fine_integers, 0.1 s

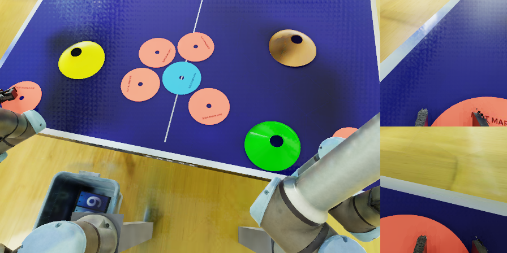R 276 -561 14, 11 -74 -66, -99 -12 -3, 45. L 501 739 9, 77 17 -62, 24 -97 4, 45. Camera 79 -2 756, 37 4 -93, 4 -100 -2
27560,-56147,1449,18278,-16499,8618,4519,50083,73895,854,-27423,-3613,-13324,4500

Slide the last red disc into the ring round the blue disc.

28849,-55166,1347,18885,-16046,8854,4490,49566,72255,714,-27362,-3541,-13575,4519
